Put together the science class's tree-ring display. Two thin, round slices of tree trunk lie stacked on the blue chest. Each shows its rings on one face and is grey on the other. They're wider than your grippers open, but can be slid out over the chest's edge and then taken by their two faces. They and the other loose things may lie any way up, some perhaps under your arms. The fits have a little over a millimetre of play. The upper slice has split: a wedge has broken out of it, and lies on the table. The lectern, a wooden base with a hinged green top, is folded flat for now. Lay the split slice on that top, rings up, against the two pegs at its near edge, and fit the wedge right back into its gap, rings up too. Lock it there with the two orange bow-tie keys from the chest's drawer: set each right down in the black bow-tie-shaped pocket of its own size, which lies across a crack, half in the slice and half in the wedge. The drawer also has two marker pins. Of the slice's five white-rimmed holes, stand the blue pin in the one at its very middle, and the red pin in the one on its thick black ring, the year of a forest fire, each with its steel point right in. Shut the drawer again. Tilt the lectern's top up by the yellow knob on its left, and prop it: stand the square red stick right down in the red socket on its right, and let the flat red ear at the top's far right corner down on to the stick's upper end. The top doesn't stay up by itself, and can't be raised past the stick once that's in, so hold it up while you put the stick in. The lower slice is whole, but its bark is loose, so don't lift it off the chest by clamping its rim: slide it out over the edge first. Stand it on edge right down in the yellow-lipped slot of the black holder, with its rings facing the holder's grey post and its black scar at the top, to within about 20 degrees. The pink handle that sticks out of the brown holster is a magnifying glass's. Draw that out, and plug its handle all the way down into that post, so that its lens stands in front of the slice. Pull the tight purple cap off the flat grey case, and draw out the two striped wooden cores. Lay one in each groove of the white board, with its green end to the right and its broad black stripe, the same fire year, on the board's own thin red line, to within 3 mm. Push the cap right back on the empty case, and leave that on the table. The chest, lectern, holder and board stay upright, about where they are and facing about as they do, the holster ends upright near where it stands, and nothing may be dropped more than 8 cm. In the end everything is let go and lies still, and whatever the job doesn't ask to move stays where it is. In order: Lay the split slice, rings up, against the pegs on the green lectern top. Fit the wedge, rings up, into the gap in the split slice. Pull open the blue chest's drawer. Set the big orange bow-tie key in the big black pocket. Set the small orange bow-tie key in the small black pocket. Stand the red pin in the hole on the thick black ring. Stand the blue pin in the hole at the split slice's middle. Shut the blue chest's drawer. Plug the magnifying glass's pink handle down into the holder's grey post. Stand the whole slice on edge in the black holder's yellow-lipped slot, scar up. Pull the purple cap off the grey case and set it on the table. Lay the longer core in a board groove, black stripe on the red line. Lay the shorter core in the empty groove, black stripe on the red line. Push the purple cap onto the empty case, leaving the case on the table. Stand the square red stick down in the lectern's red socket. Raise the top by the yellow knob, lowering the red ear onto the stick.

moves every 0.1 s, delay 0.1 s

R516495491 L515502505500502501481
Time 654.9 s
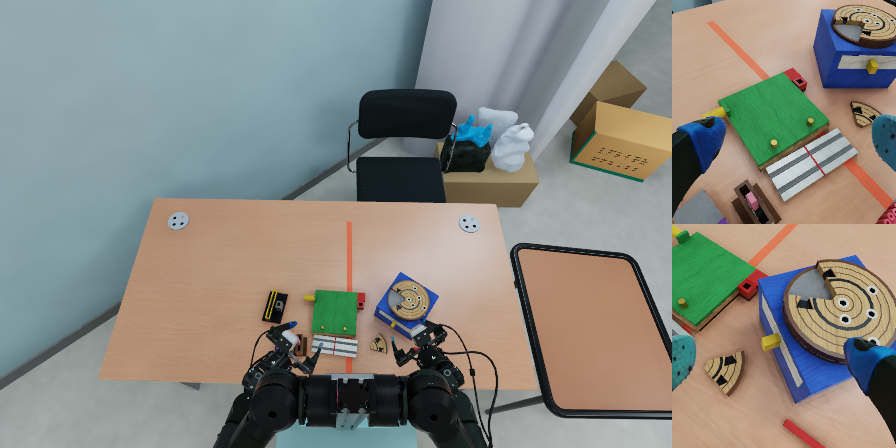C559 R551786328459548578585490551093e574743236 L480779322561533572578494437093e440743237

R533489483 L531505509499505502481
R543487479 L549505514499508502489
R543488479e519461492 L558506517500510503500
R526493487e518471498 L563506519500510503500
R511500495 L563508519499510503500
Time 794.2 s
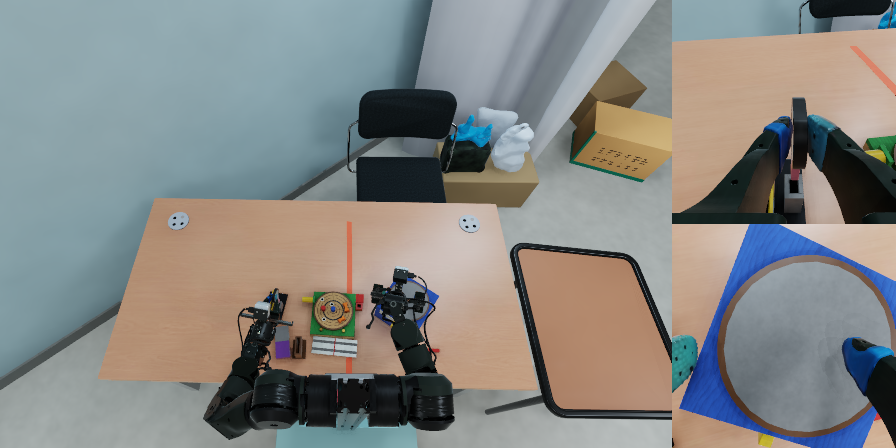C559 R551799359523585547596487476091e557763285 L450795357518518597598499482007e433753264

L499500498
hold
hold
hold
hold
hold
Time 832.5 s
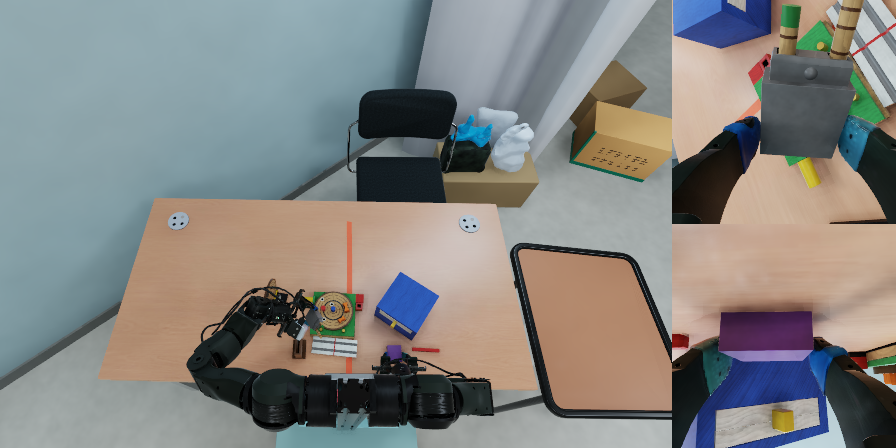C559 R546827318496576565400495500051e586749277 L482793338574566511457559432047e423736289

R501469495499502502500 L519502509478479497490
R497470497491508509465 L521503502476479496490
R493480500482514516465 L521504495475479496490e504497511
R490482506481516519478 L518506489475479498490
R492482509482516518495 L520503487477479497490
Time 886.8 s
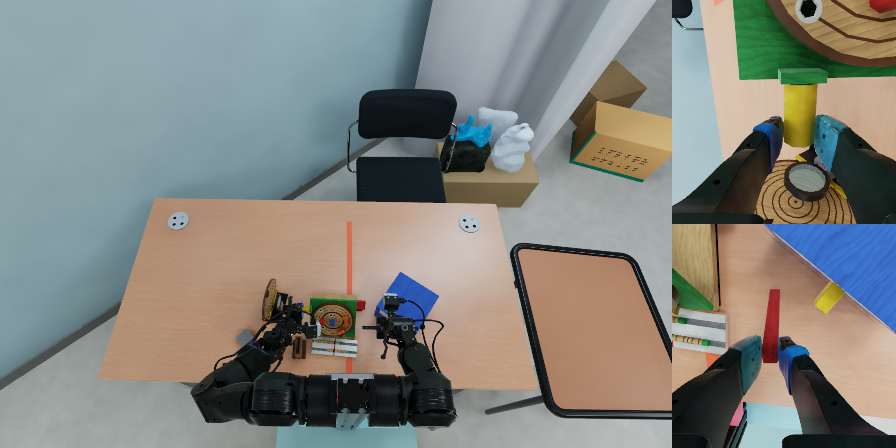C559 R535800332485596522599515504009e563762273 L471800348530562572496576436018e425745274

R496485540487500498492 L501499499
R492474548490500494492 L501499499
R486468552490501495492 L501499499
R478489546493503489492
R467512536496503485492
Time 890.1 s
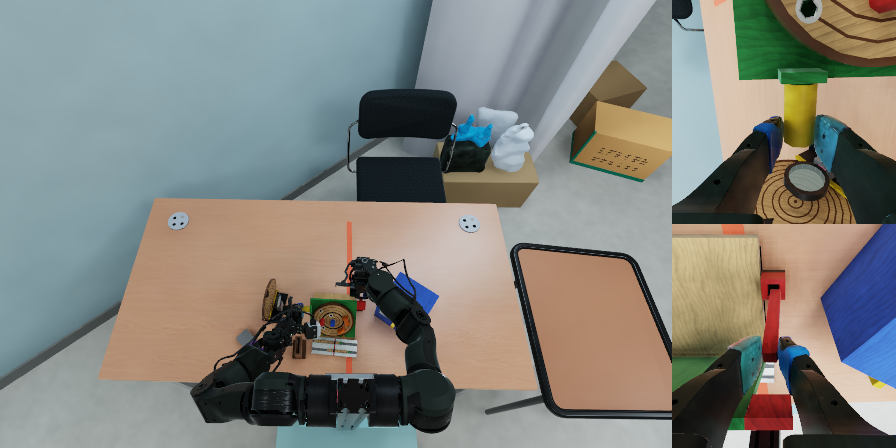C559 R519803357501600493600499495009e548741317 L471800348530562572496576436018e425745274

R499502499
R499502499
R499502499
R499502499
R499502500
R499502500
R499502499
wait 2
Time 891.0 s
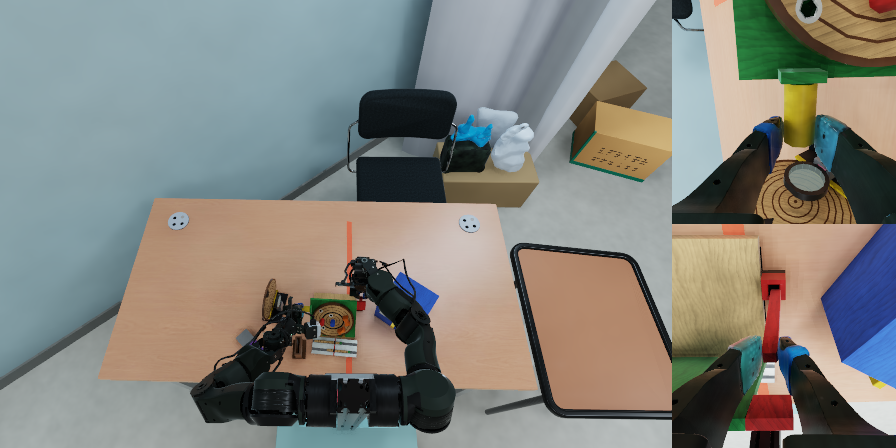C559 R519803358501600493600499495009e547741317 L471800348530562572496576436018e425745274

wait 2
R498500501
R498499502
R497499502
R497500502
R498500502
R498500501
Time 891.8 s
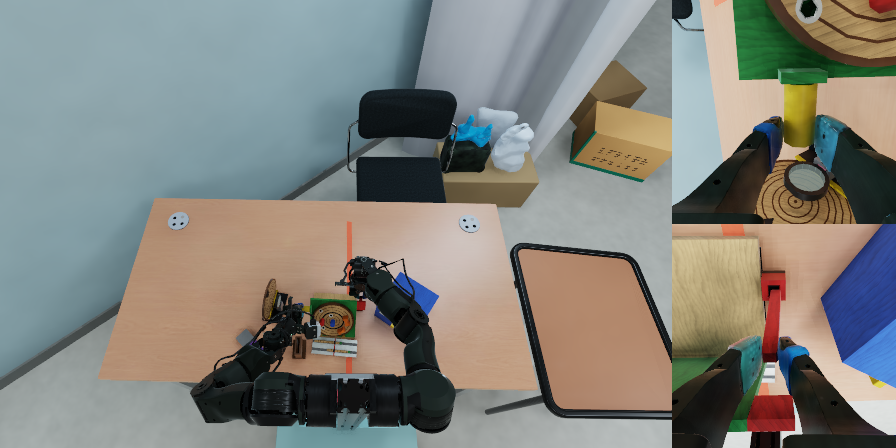C559 R519803358501600493600498494009e546741317 L471800348530562572496576436018e425745274

R498500501
R498500501
R498500501
R498500501
R500498499
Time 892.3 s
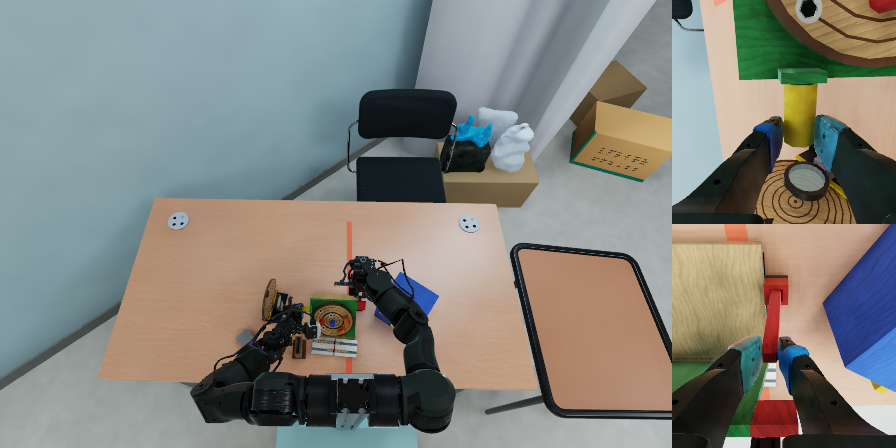C559 R519803358501600494600499495009e546741317 L471800348530562572496576436018e425745274

R500498499
hold
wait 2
R502501497
R504502495
R503502497
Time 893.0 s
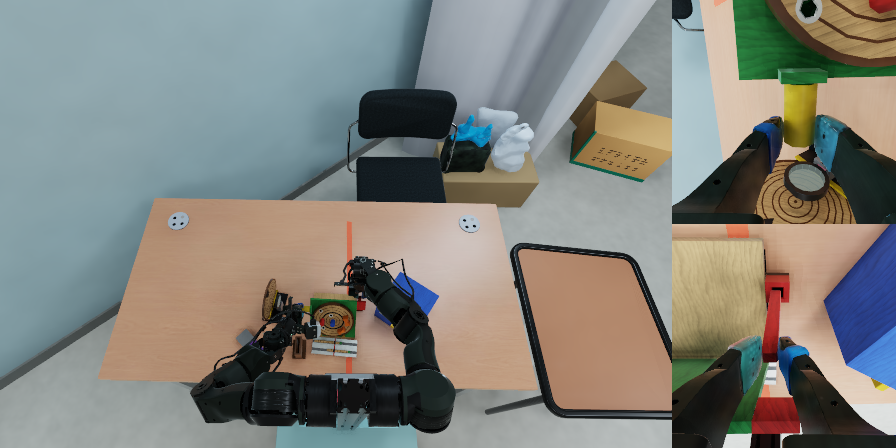C559 R518803358501600494600499496009e547741317 L471800348530562572496576436018e425745274

R503502497
R503502497
R503502497
R502502498
R502502499
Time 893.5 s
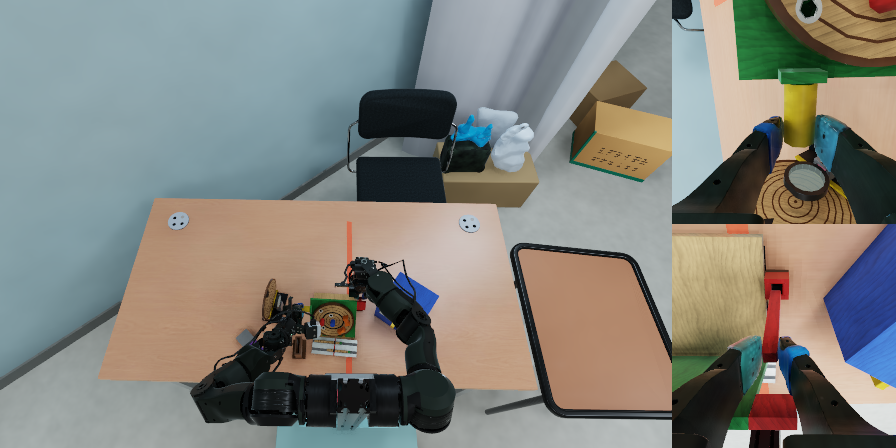C559 R519803357500600494600499496009e548741316 L471800348530562572496576436018e425745274

R502502499
R502502499
R502502499
R502502499
R502502499
R501501499
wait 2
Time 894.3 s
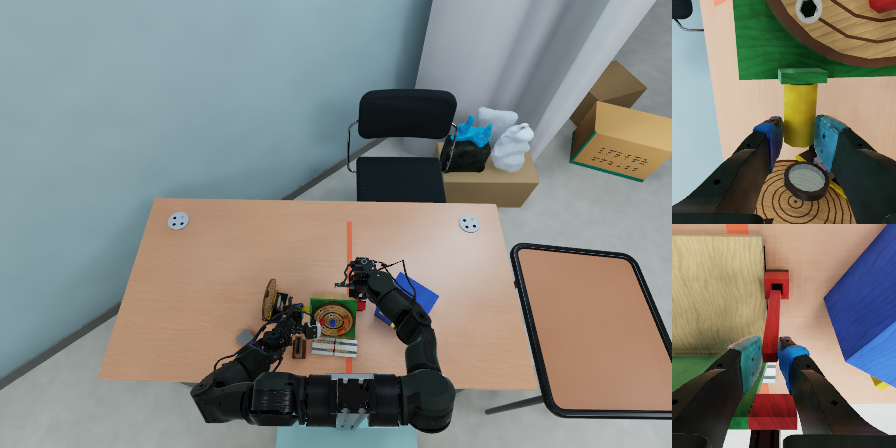C559 R519803357500600494600499496009e548741316 L471800348530562572496576436018e425745274

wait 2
R500500501
R499499503
R500499504
R500499504
R500499503
R500499503
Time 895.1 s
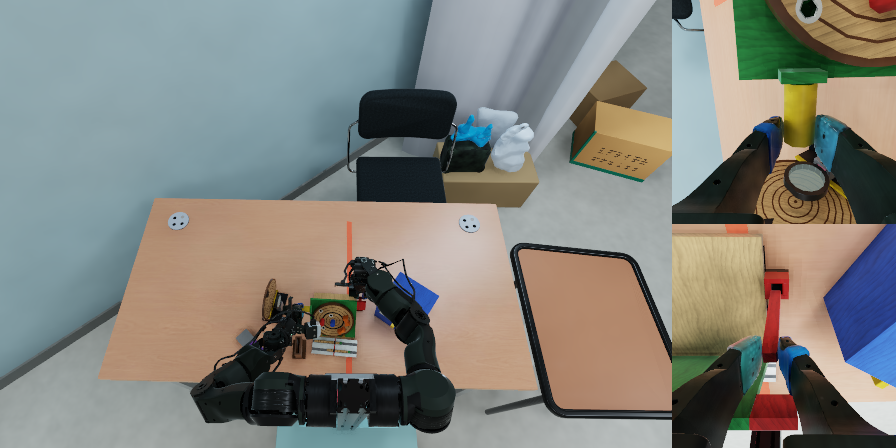C559 R519803357500600493600499495009e547741317 L471800348530562572496576436018e425745274

R500499502
R500499502
R500499502
R500499502
R500499502
R499499502
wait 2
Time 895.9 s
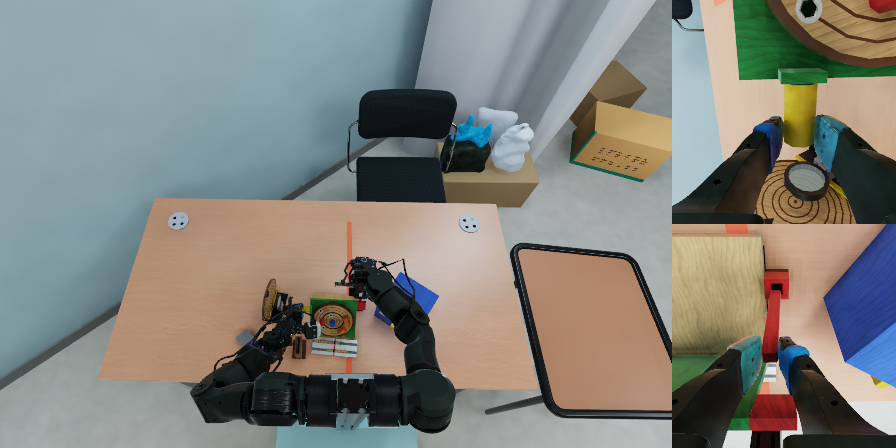C559 R519803357500600492600499495009e547741317 L471800348530562572496576436018e425745274

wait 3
R502495501
R504491501
R501491500
R496493498
R494497498
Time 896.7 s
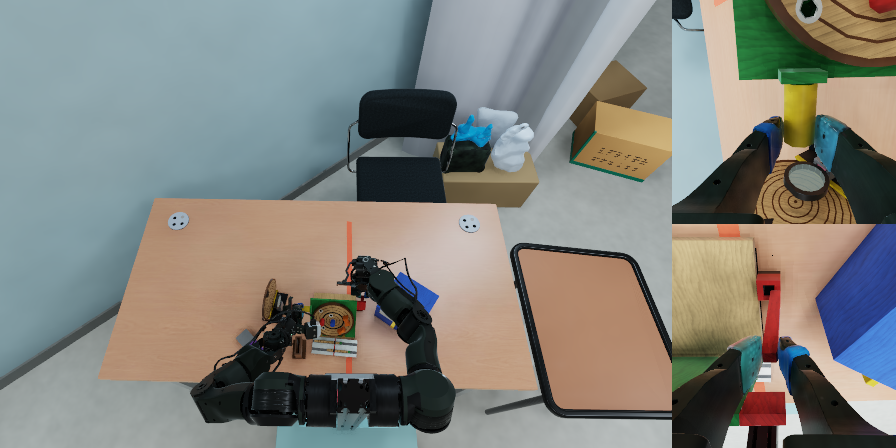C559 R520802358502600494600498495009e548741317 L471800348530562572496576436018e425745274

R494501497
R494503497
R495501497e500496503
R495500496e501496503
R498498498
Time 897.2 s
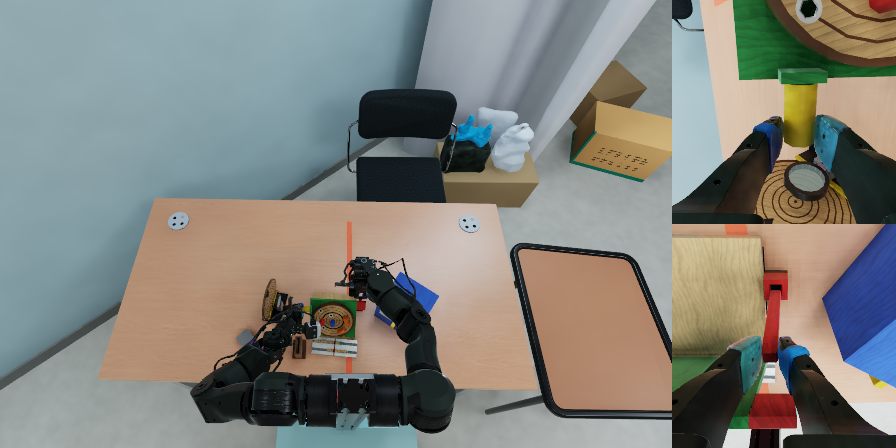C559 R519803357501600493600499496009e548740317 L471800348530562572496576436018e425745274

R499497501
R498497499
R498497499
hold
R499499499
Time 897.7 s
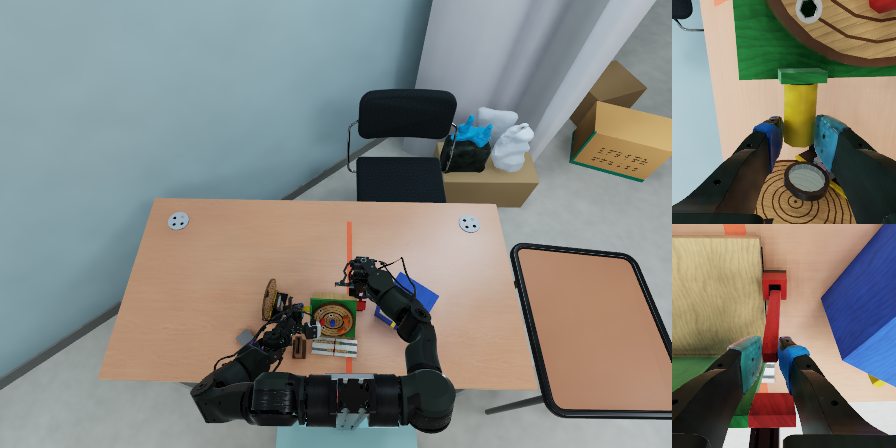C559 R519802357501600494600498495009e548740317 L471800348530562572496576436018e425745274

R498499499
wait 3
R501500499501498501492
R503500499503496502492
R502501499502497502492
R499504498
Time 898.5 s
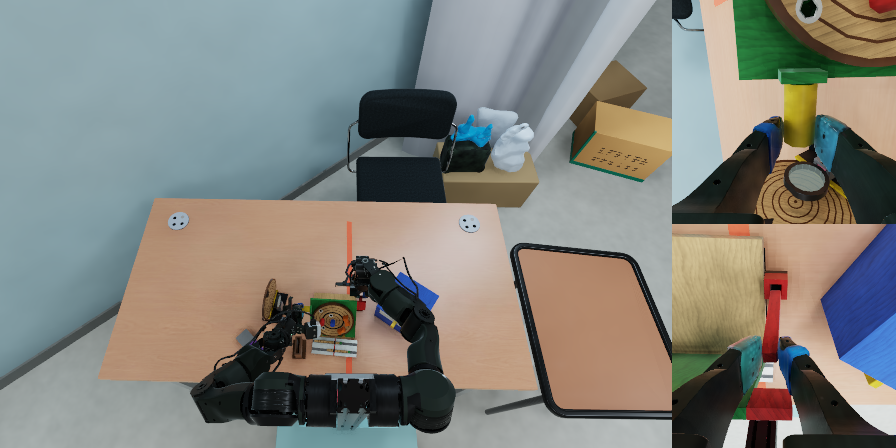C559 R520801358500600496600500498009e550740317 L471800348530562572496576436018e425745274

R498504499
R499504499
R499503499
R498502499
R498502499
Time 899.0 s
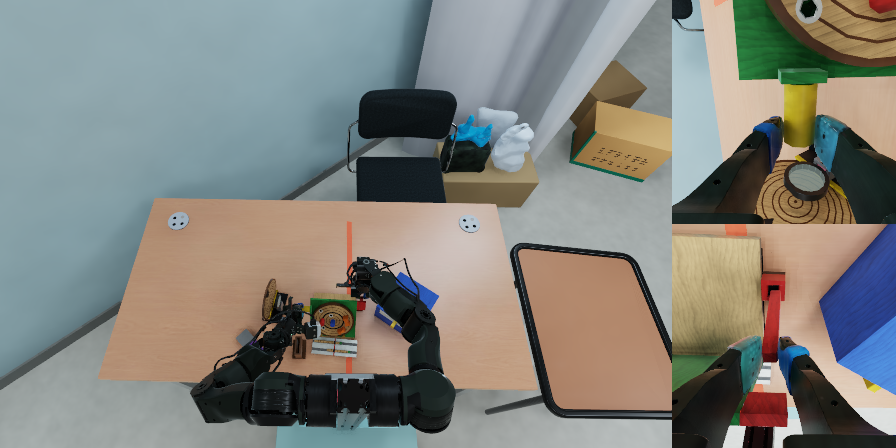C559 R520802357500600496600500498009e551740317 L471800348530562572496576436018e425745274

R498502499
R499502499
hold
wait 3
R499499501
R499498502
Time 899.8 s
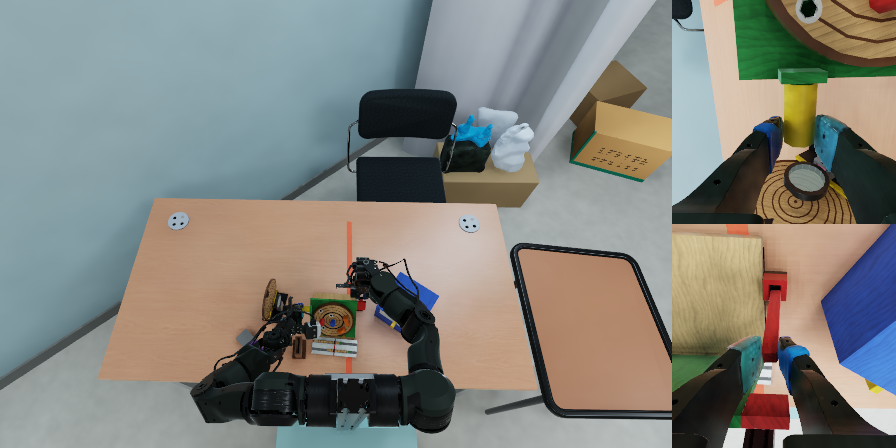C559 R519803357499600496600501499009e551741317 L471800348530562572496576436018e425745274

R499498503
R499499502
R499499502
hold
hold
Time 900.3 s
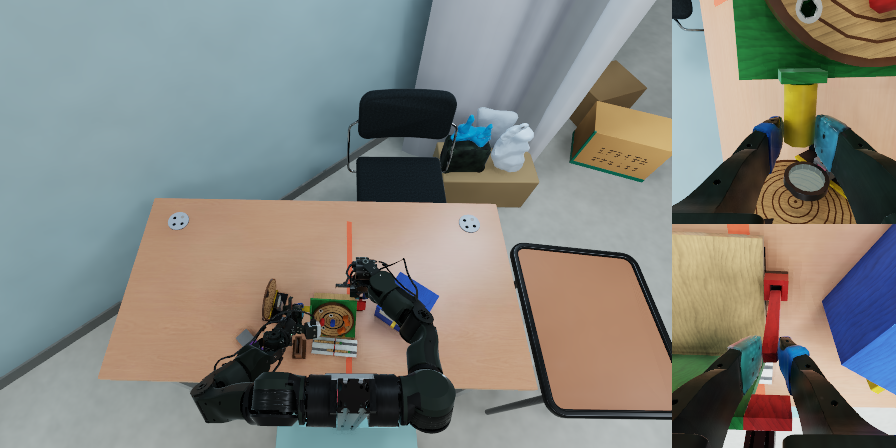C559 R519803357499600495600501499009e550740317 L471800348530562572496576436018e425745274

hold
hold
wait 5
R500506499
R500512498
R500514498499500500514
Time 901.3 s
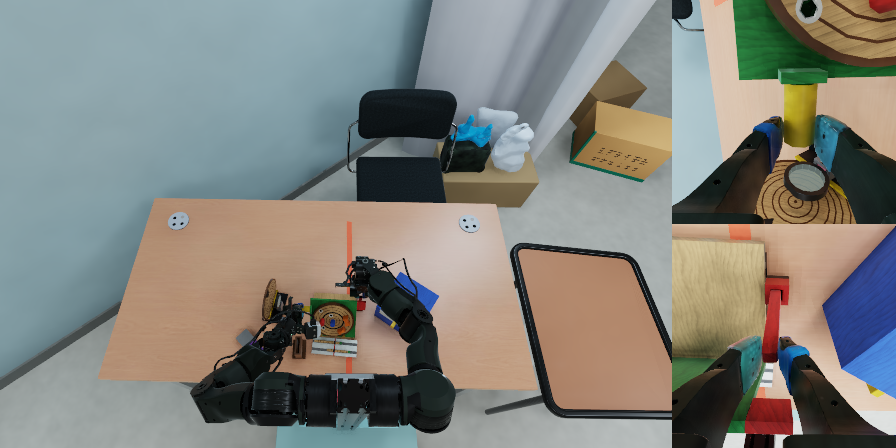C559 R519803358499600496600501499009e549740317 L471800348530562572496576436018e425745274

R501517497500500500512
R502514494498500499508
R501505498
R502488500
R504473501501500499500
